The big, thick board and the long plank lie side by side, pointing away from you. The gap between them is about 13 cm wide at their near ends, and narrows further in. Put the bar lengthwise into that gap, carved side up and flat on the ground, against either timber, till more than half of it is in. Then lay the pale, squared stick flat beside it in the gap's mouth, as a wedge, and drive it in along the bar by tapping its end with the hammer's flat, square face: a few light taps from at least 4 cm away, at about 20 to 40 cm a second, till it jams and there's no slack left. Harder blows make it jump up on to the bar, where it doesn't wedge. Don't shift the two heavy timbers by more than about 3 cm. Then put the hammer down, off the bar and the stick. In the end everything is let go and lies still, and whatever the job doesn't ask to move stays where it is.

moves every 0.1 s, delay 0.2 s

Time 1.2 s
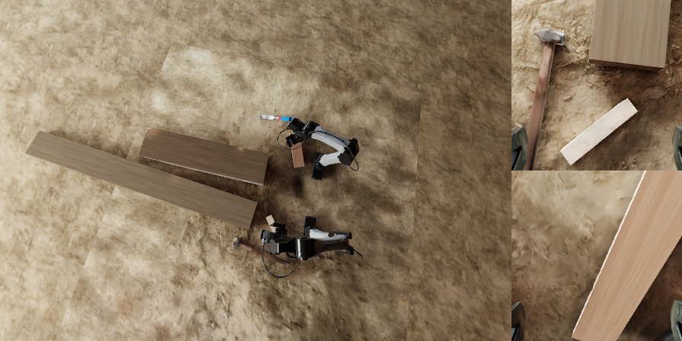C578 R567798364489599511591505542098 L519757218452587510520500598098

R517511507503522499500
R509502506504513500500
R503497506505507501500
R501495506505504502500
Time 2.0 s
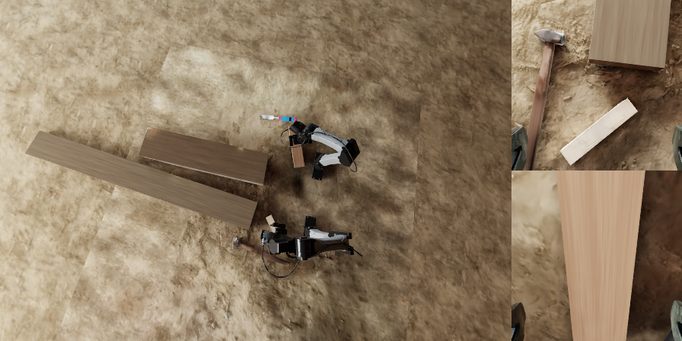C578 R575807364499599511599500511098 L519757218452587510520500598098

R501498503
R501499502
hold
hold
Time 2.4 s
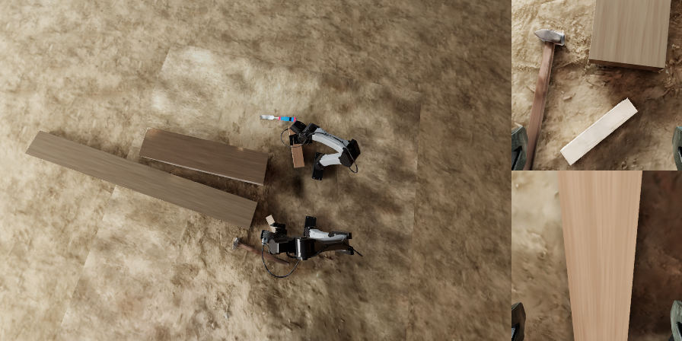C578 R575806366498599514600501510098 L519757218452587510520500598098

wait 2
R499514501503500499500
R499529501505500497500
R503537498505500495500
R504527496503500494500
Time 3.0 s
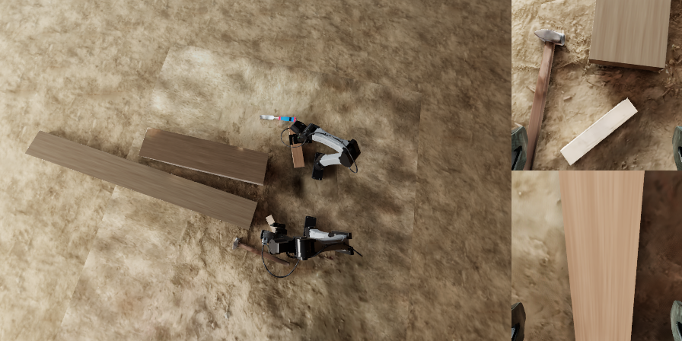C578 R574808367496598517600502509098 L519757218452587510520500598098

R504524498501500495500
R502524500500500496500
R502525498498500496500
R503523497497499496500
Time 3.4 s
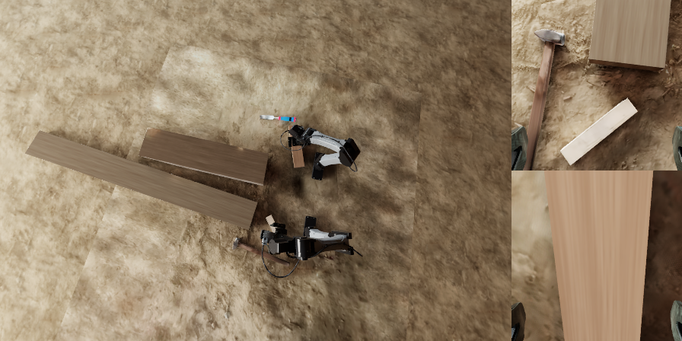C578 R575816368498597523600500509098 L519757218452587510520500598098

R503519498498499497500
R503517497498499497500
R503515497498499497500
R503515497498499497500
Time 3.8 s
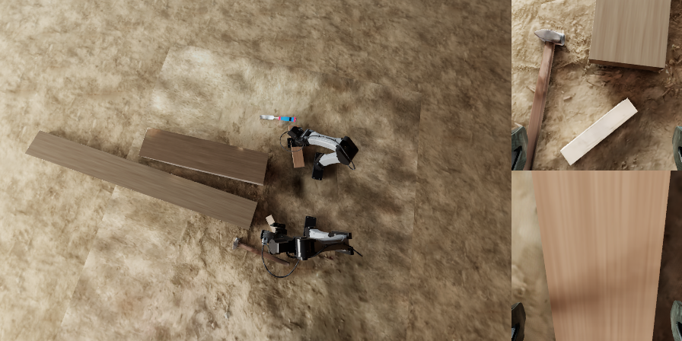C578 R574822368499597522600499509098 L519757218452587510520500598098

R503515498498499497500
R503515498498499497500
R503512497498499497500
R504509497498499497500
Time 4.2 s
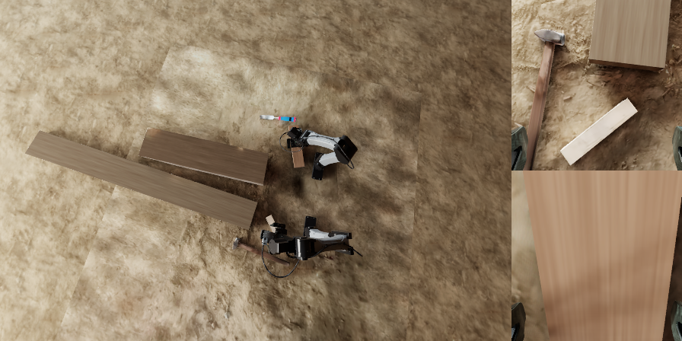C578 R574825368499597523600499509098 L519757218452587510520500598098

R504507497498499497500
R503506497498499498500
R503506497498499498500
R503506497498499497500
R503505498
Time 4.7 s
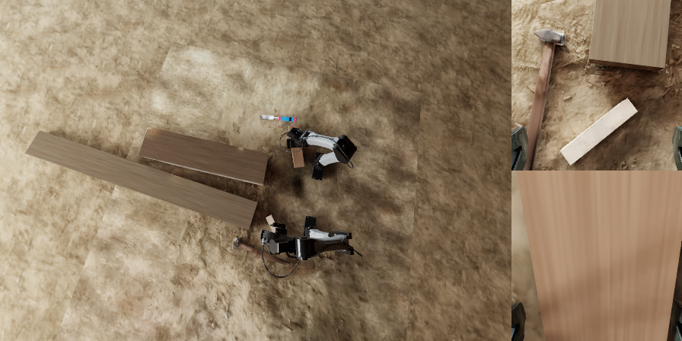C578 R574826368499597522600499509098 L519757218452587510520500598098

R501503499
hold
hold
hold
